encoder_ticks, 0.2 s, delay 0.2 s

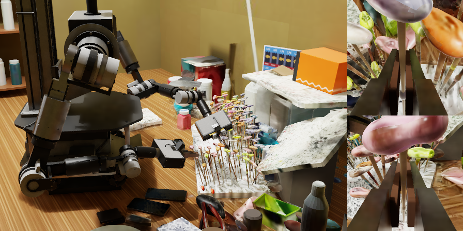R joints 69 -78 -98 -111 30 13 -12, 381 -288 214, 93 27 -23, 24 -96 -17, 4. L joints -116 -113 151 -62 -21 37 34, 533 -206 199, 29 -80 -53, -93 -11 -34, 4. Camera 86 -1769 930, 13 93 -34, 99 -14 0
2835,1159,937,785,2389,2193,1907,4,726,759,3767,1343,1813,2470,2431,4

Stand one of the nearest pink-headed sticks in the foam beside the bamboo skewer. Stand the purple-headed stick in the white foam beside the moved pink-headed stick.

2834,1159,937,784,2389,2193,1907,1,727,758,3767,1334,1818,2477,2425,2
